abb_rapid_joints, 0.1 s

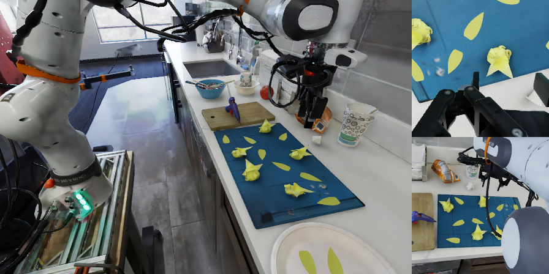R joints -3 28 -5 -86 2 113 12, 684 -82 149, -3 0 -100, 34 94 -1, 68. Camera 289 -535 451, 17 82 -55, 97 -22 -4
MoveAbsJ [-3.0,28.0,-4.7,-85.6,1.7,113.0,11.8], vmax, fine, tool0;
g_MoveTo 68.2;

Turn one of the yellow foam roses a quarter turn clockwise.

MoveAbsJ [-3.0,28.2,-4.5,-86.5,2.6,115.6,13.0], vmax, fine, tool0;
g_MoveTo 68.3;
